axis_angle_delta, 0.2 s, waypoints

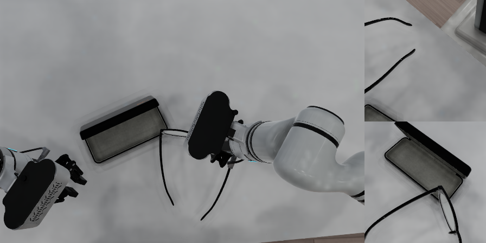R 328 -82 101, 27 24 -93, 82 -56 9, 3. L 287 177 129, -9 -36 -93, -68 71 -21, 19. Camera 150 12 924, 26 -5 -96, -17 -98 0

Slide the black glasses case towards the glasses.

right position: 1.2 -1.4 2.6; rotation: 0.06 0.89 0.46 0.7; gripper: 0.0
left position: 0.9 -0.6 -0.4; rotation: 0.58 -0.55 -0.60 6.6; gripper: 1.8
